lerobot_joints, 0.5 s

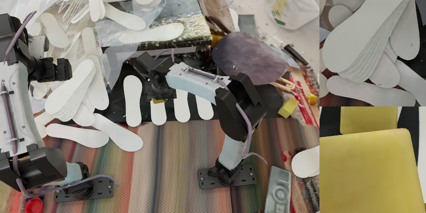R joints 40 98 73 -50 13 37, 304 -38 116, 34 0 -94, 2 -100 1, 59. L joints 14 77 97 -83 7 10, 277 296 312, 46 -1 -89, 3 -100 2, 94. Camera -202 -1 893, 50 -4 -86, -9 -100 -1
{"right_j1.pos": 40.2, "right_j2.pos": 97.7, "right_j3.pos": 73.4, "right_j4.pos": -50.0, "right_j5.pos": 13.2, "right_j6.pos": 37.2, "right_grip.pos": 63, "left_j1.pos": 13.9, "left_j2.pos": 77.2, "left_j3.pos": 97.0, "left_j4.pos": -83.2, "left_j5.pos": 7.2, "left_j6.pos": 10.4, "left_grip.pos": 99}

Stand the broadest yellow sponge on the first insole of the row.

{"right_j1.pos": 42.5, "right_j2.pos": 110.2, "right_j3.pos": 87.4, "right_j4.pos": -49.6, "right_j5.pos": 16.6, "right_j6.pos": 39.6, "right_grip.pos": 60, "left_j1.pos": 13.9, "left_j2.pos": 77.2, "left_j3.pos": 97.0, "left_j4.pos": -83.2, "left_j5.pos": 7.2, "left_j6.pos": 10.4, "left_grip.pos": 100}
